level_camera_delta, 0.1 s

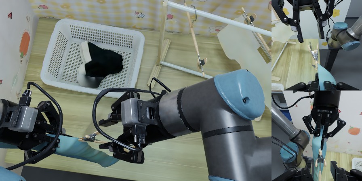R -61 684 115, -71 71 -7, -6 4 100, 42. L -147 724 109, 63 77 -12, -17 -2 -99, 6. Camera 1255, 0 96 29, 100 0 0

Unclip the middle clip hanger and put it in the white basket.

R484517499499500500501 L500500500500500500494
